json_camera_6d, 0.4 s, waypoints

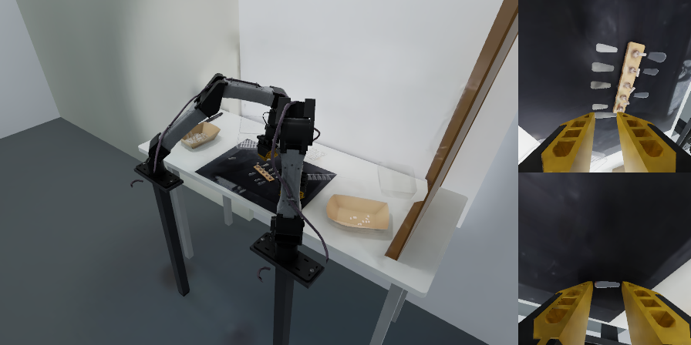R 115 82 1195, 0 83 56, 99 9 -14, 36. L 35 -59 1336, -17 88 45, -73 20 -65, 27. Camera 777, -1 -81 -58
{"right": {"position": [0.115, 0.082, 1.195], "rotation": [0.165, -0.557, 0.814, 0.986, 0.092, -0.137], "gripper": 0.036}, "left": {"position": [0.035, -0.059, 1.336], "rotation": [0.663, 0.438, -0.607, -0.730, 0.199, -0.653], "gripper": 0.027}}

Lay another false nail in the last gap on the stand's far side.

{"right": {"position": [0.114, 0.085, 1.196], "rotation": [0.163, -0.546, 0.822, 0.987, 0.095, -0.132], "gripper": 0.037}, "left": {"position": [0.040, -0.049, 1.336], "rotation": [0.546, 0.417, -0.726, -0.824, 0.114, -0.555], "gripper": 0.024}}
